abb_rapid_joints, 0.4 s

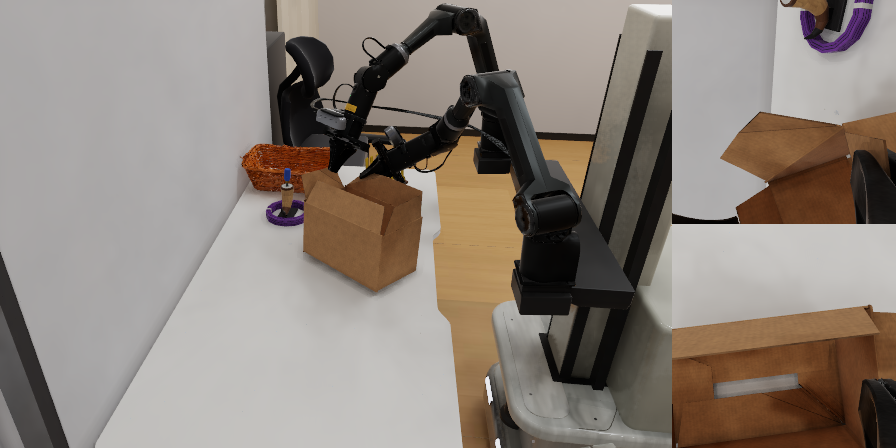R joints 33 115 -81 12 30 -26, 409 -21 230, 34 36 -87, 72 -70 0, 0. L joints -68 137 -87 85 54 -47, 340 -99 175, 86 -2 -51, -51 -9 -85, 3. Camera 276 1183 758, 9 -87 -49, -99 -11 0
T_ROB_R: MoveAbsJ [32.5,115.4,-81.0,12.4,29.6,-25.9], vmax, fine, tool0;
T_ROB_R: g_MoveTo 0.0;
T_ROB_L: MoveAbsJ [-68.4,137.4,-86.6,84.5,54.4,-46.9], vmax, fine, tool0;
T_ROB_L: g_MoveTo 2.6;

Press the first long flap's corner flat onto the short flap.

T_ROB_R: MoveAbsJ [43.7,119.1,-81.7,-0.7,29.6,-4.5], vmax, fine, tool0;
T_ROB_L: g_MoveTo 0.0;
